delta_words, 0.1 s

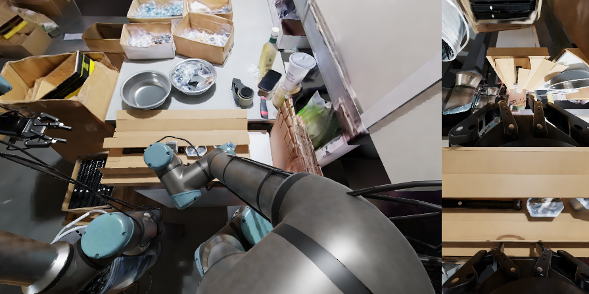R -162 743 235, 0 99 17, 100 0 4, 79. L -577 594 329, 89 45 2, -2 0 100, 50. Camera 754, 2 90 43, 100 -3 0

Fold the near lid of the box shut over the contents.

R left 1 up 19 away 17 tipnear 6 open 1 L right 0 close 1
